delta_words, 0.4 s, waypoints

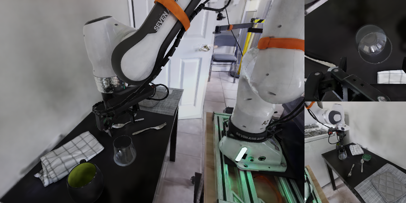R -122 367 407, 1 100 1, -73 2 -69, 89. Camera 534, -2 53 85, 100 4 0

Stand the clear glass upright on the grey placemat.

R left 4 down 9 near 13 tipnear 1 cw 2 tipleft 1
